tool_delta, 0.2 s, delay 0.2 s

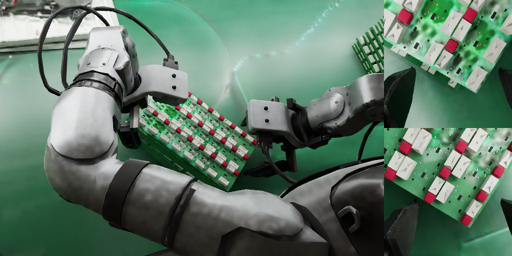R 337 686 358, -40 91 2, -3 -3 100, 80. L 149 694 378, 41 91 -5, 1 -6 -100, 80. Camera 724, 29 84 46, 94 -33 0

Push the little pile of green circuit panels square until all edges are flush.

R487488499504497501499 L484485489506497499500
